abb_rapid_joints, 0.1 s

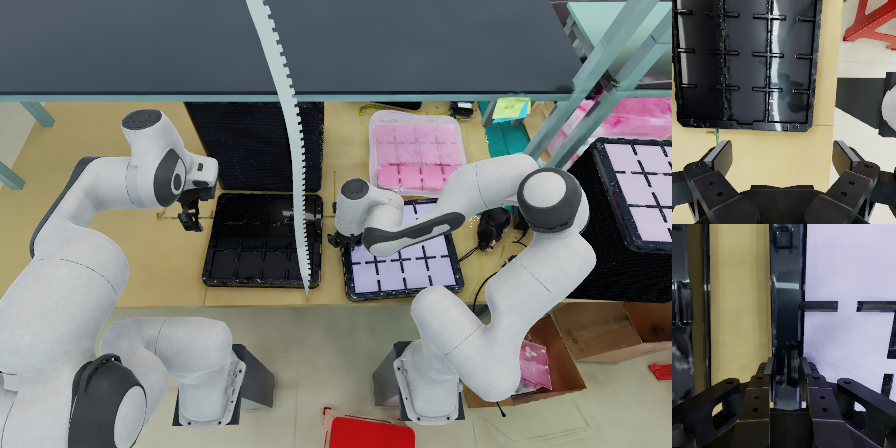R joints 126 -53 -106 -145 -76 130 30, 361 -87 47, -2 2 -100, 7 -100 -3, 19. L joints -1 -40 1 -152 -1 112 44, 331 299 320, -1 -2 -100, -100 -1 1, 85. Camera -156 -26 1135, 49 -2 -87, -2 -100 1
T_ROB_R: MoveAbsJ [125.5,-52.7,-106.2,-144.7,-75.6,129.5,30.4], vmax, fine, tool0;
T_ROB_R: g_MoveTo 19.3;
T_ROB_L: MoveAbsJ [-0.9,-40.0,0.8,-152.5,-1.0,111.8,44.2], vmax, fine, tool0;
T_ROB_L: g_MoveTo 84.9;

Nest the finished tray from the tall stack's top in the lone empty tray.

T_ROB_R: MoveAbsJ [128.3,-54.6,-109.6,-142.6,-76.4,129.7,29.2], vmax, fine, tool0;
T_ROB_R: g_MoveTo 0.1;
